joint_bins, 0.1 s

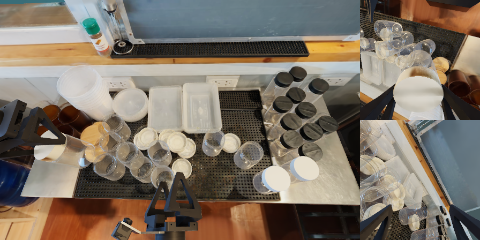R joints -9 15 24 -115 40 13 40, 468 -128 172, 99 5 -10, 11 -50 86, 81. L joints 97 -28 -95 81 -42 -59 57, 524 110 255, 2 -34 -94, -22 92 -34, 59. Camera 416 -168 576, 45 5 -89, 3 -100 -4

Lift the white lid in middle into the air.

125 131 125 127 116 138 130 210 131 126 120 128 122 128 132 118
